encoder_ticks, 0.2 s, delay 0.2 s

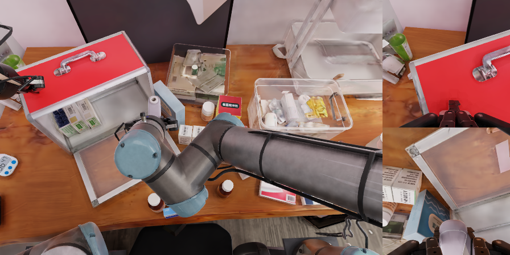R joints 137 -74 116 -162 -117 38, 403 84 153, 64 3 -77, -5 100 0, 38. L joints -67 -64 -130 -47 83 -166, 442 383 261, 48 7 -87, 13 -99 -1, 0. Camera 79 -3 753, 45 -3 -89, -3 -100 2
3605,1201,3373,201,719,2476,38,1281,1315,564,1516,2989,160,0

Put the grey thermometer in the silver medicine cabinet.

3655,1339,3329,76,755,2406,0,1281,1315,562,1511,2990,161,0
